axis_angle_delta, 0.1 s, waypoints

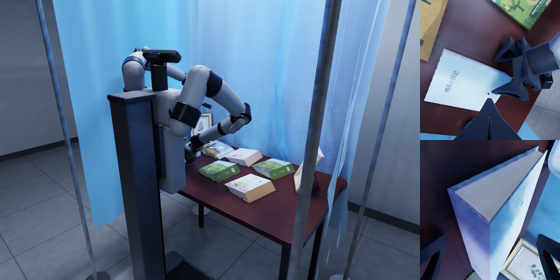R 297 208 46, 32 67 -67, -1 71 70, 89. L 387 212 218, -24 -28 -93, -84 -42 35, 0. Camera -636 -760 626, 72 60 -34, 64 -77 0

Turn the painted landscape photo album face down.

right position: -0.1 -0.8 0.0; rotation: 0.58 -0.34 0.74 0.9; gripper: 9.0
left position: 0.0 0.1 0.0; rotation: -0.06 0.87 -0.49 0.5
